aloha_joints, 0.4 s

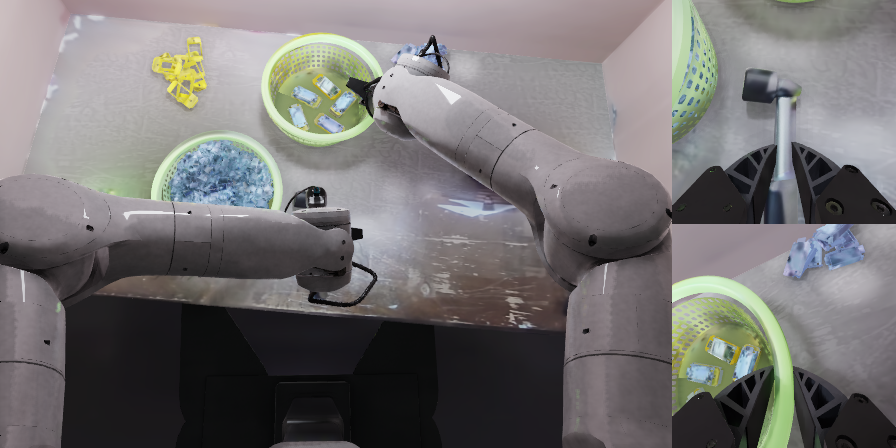R joints -17 -71 -21 -51 149 9 -36, 613 -115 64, 47 6 -88, -37 -89 -25, 15. L joints 22 -75 23 -92 -137 -8 65, 376 -4 25, 33 2 -94, 5 -100 -1, 21. Camera 150 1 869, 27 -5 -96, -1 -100 4
[0.381, -1.306, 0.396, -1.597, -2.394, -0.142, 1.136, 0.24, -0.295, -1.247, -0.359, -0.888, 2.602, 0.164, -0.636, 0.17]

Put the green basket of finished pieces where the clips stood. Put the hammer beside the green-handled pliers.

[0.355, -1.274, 0.344, -1.663, -2.397, -0.131, 1.196, 0.00, -0.259, -1.219, -0.350, -0.943, 2.613, 0.157, -0.668, 0.00]
